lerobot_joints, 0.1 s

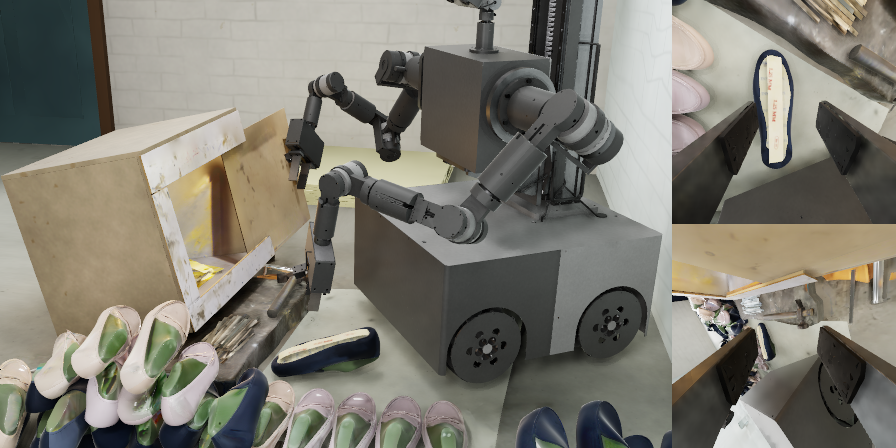R joints 100 -53 97 114 68 -91 -116, 320 -437 260, 38 52 -76, -57 -51 -64, 50. L joints -126 -102 147 -68 -28 83 -45, 448 70 136, 7 -25 -96, -23 -94 23, 49. Camera 960 1612 909, -33 -88 -34, -94 35 0
{"right_j1.pos": 99.8, "right_j2.pos": -52.9, "right_j3.pos": 96.6, "right_j4.pos": 114.1, "right_j5.pos": 68.4, "right_j6.pos": -90.7, "right_j7.pos": -115.9, "right_grip.pos": 58, "left_j1.pos": -125.9, "left_j2.pos": -102.3, "left_j3.pos": 146.6, "left_j4.pos": -67.6, "left_j5.pos": -28.2, "left_j6.pos": 83.0, "left_j7.pos": -45.0, "left_grip.pos": 57}

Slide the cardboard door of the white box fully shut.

{"right_j1.pos": 98.2, "right_j2.pos": -51.3, "right_j3.pos": 99.3, "right_j4.pos": 116.1, "right_j5.pos": 68.1, "right_j6.pos": -93.7, "right_j7.pos": -116.9, "right_grip.pos": 58, "left_j1.pos": -125.8, "left_j2.pos": -102.3, "left_j3.pos": 146.4, "left_j4.pos": -67.4, "left_j5.pos": -28.4, "left_j6.pos": 82.9, "left_j7.pos": -45.0, "left_grip.pos": 59}
